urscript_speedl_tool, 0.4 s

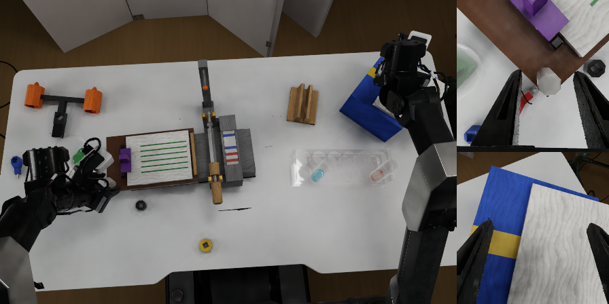R 416 745 434, 47 61 63, 87 -20 -46, 80. L -278 808 177, 32 87 38, 79 -2 -62, 49. Camera 895, 0 95 30, 100 0 0

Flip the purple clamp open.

speedl(in_tool([0.000, 0.000, 0.000, 0.00, 0.00, 0.00]), a=5) # right
rq_move(39) # right
speedl(in_tool([0.013, 0.002, -0.050, 0.00, -0.01, 0.00]), a=5) # left
rq_move(120) # left
